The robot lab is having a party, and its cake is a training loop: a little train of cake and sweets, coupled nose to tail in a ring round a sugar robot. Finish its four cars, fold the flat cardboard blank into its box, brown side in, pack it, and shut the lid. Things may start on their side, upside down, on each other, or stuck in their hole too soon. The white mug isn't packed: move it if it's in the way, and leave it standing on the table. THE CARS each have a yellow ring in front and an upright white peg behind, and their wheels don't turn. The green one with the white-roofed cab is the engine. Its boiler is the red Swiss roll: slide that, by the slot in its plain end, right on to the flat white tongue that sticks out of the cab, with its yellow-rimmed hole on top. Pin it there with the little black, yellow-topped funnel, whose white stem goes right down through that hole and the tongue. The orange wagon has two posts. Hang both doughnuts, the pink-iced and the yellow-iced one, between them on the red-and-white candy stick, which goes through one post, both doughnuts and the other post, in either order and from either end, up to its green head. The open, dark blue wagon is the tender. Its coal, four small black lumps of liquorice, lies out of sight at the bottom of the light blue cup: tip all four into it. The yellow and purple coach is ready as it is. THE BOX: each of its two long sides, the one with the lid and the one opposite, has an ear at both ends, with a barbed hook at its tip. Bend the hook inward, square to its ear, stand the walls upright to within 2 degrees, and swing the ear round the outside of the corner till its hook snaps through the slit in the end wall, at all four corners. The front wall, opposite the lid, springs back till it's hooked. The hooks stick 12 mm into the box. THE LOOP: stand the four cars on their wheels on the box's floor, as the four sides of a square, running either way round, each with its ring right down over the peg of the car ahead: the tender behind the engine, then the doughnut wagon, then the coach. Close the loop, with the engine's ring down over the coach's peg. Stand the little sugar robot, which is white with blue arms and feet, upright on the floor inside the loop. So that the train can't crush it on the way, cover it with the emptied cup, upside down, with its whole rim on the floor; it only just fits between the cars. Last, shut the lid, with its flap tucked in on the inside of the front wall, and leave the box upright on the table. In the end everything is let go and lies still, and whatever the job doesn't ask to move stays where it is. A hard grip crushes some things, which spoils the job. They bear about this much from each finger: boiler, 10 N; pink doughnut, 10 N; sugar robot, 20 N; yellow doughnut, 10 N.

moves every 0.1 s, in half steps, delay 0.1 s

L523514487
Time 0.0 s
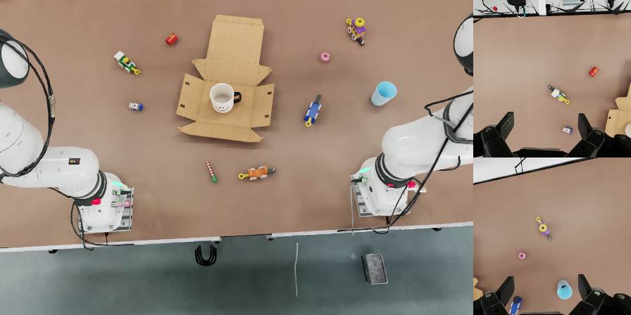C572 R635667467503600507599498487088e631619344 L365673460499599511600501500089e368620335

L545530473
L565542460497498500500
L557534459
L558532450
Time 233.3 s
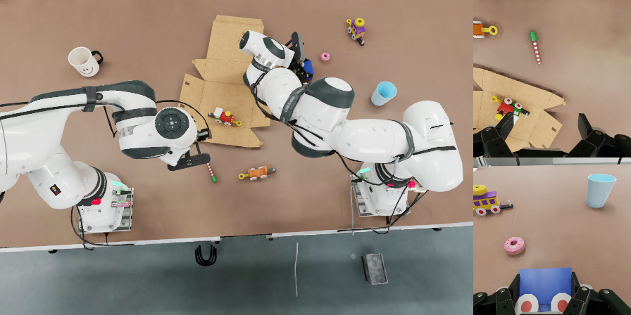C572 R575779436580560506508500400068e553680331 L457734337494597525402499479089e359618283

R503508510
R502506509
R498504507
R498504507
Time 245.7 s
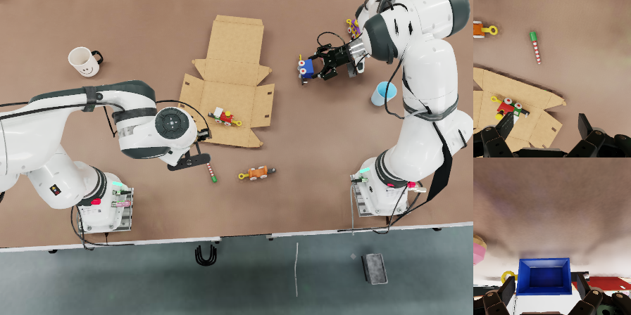C572 R572780438416554495507501400086e601646376 L457734337494597525402499479089e359618283

hold
hold
hold
R500498500500500500460
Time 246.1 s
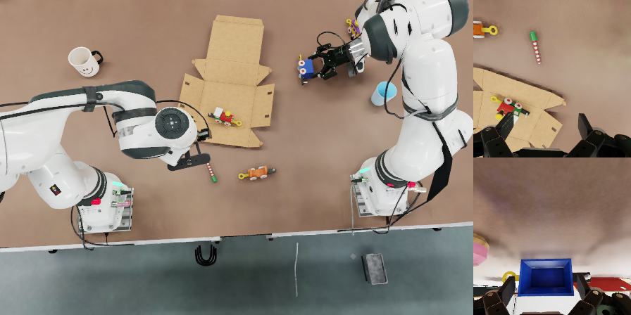C572 R572780438416555495507501400086e601646376 L457734337494597525402499479089e359618283

R500498500500500500460
R500498500500500500460
R500498500500500500460
R500498500500500500460
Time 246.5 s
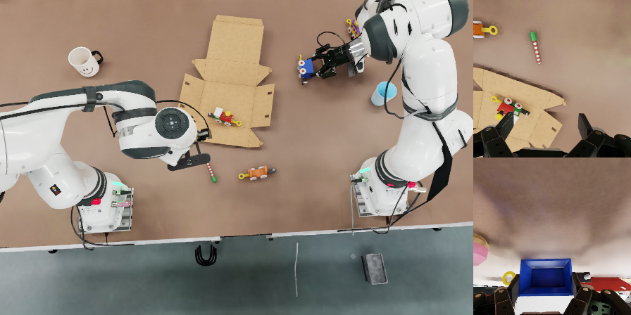C572 R572780438416555495507501400070e601646376 L457734337494597525402499479089e359618283

R500498500500500500460
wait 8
R500458500
R500420500
R498402504508490491490
R497394502517480482490
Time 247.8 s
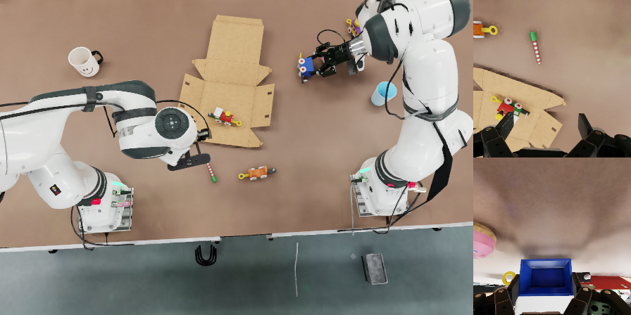C572 R572777440417555495507503400070e601644374 L457734337494597525402499479089e359618283

R493410501522474476490
R490432497525470473490
R492454496525468473490
R498470497526468472490
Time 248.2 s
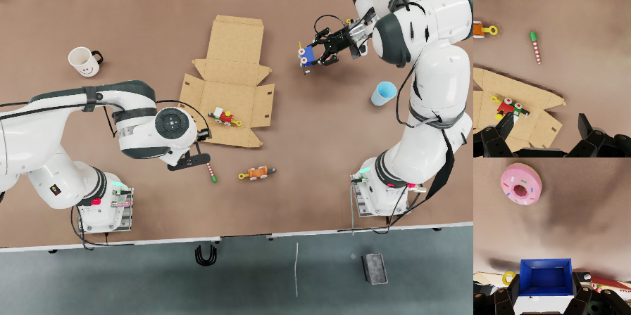C572 R570765444424565494520514403070e602636366 L457734337494597525402499479089e359618283

R501480502528466471490
R503482508531464471490
R503482510531464471490
R501480512531462471490
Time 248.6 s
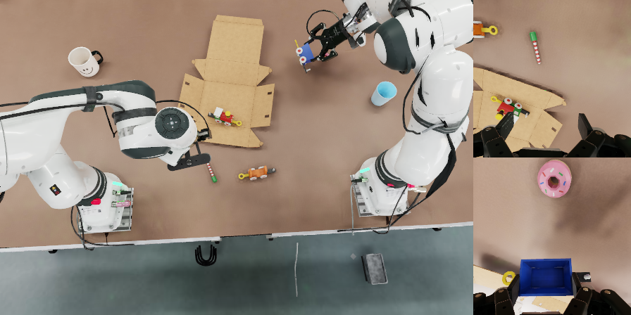C572 R569764445434575494534523409070e601633361 L457734337494597525402499479089e359618283

R503482513531462471490
R501482514531462471490
R502484516531464471490e505482474
R504484515531464471490e503484475
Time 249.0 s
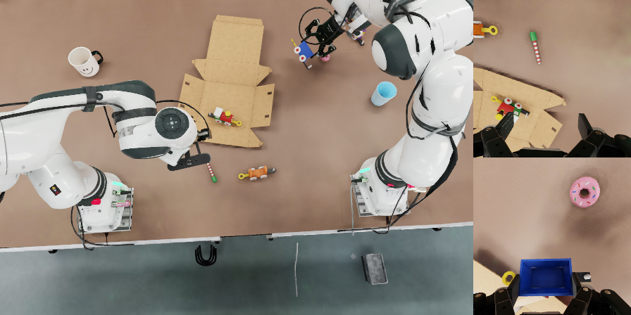C572 R568763449447585497553530421070e599632357 L457734337494597525402499479089e359618283

R501486514532462473490
R498486514532462473490
R498490514532462473490
R499492511531462471490
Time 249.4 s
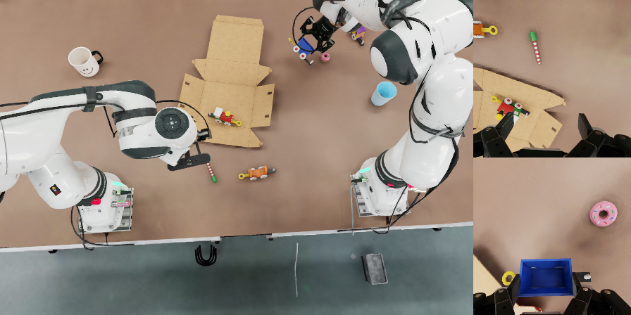C572 R567762453460592504569533436070e597631354 L457734337494597525402499479089e359618283

R501496512531462471490
R503500510530464470490
R506504511530464470490
R507508512528464468490
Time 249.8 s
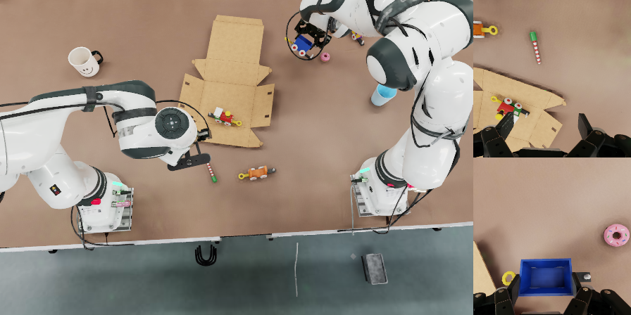C572 R564761456473595516584532457070e593632351 L457734337494597525402499479089e359618283

R508512517530464467490
R508518519530464467490
R507522522531464465490
R507526522530464464490
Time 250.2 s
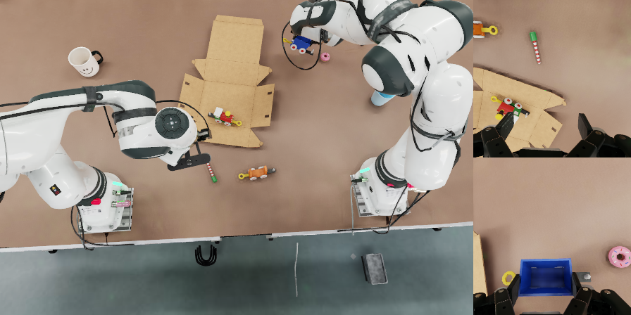C572 R563762459482594528594525476070e590633348 L457734337494597525402499479089e359618283

R506530524532464463490
R504532525530464464490
R506528518522472473490
R508528514516478478490
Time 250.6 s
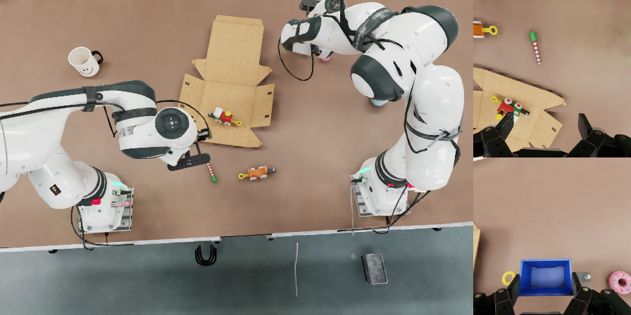C572 R562764462489591539599515492070e585636348 L457734337494597525402499479089e359618283

R511526514511484484490
R512522516509486485490
R512522516509488488490
R509522515509488488490
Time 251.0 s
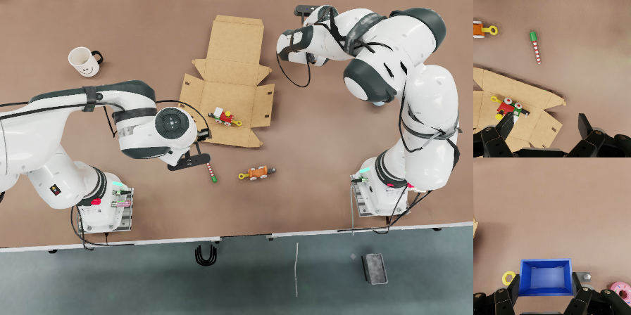C572 R562768463493589545600507502070e582639349 L457734337494597525402499479089e359618283

R507524515509488488490
R505520514505492491490
R505516514504494495490
R505510514502496496490e502508516
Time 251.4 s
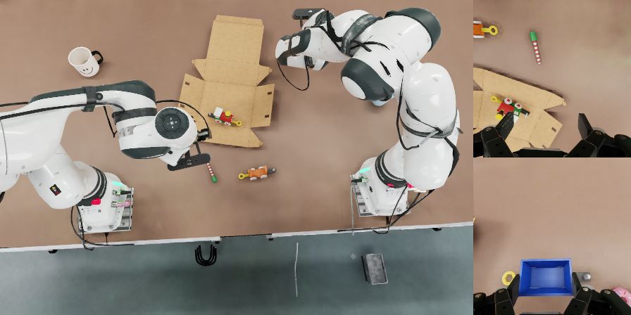C572 R562770463495587549600502506070e581641351 L457734337494597525402499479089e359618283

R504506515
R504504515
R503502513
R501504512
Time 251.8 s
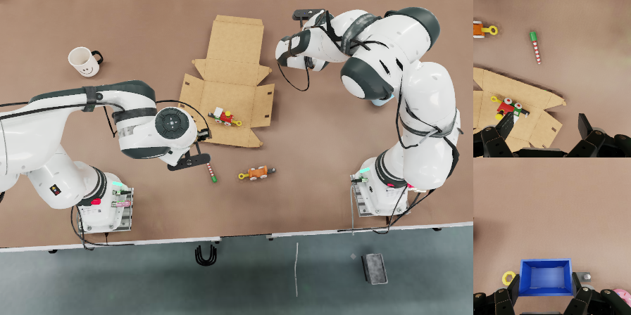C572 R563771464496587549600502506070e581641352 L457734337494597525402499479089e359618283

R501504507
R501504504
hold
hold
